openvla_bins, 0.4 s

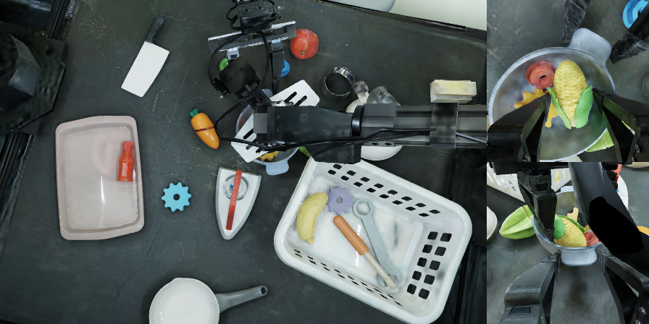R 32 -126 729, 19 96 22, -98 21 -4, 39. L 56 -66 736, 3 -11 99, 75 -66 -9, 45. Camera 753, 1 -16 -99

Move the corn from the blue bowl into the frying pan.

128 128 128 128 128 128 139 126 130 110 128 128 128 177
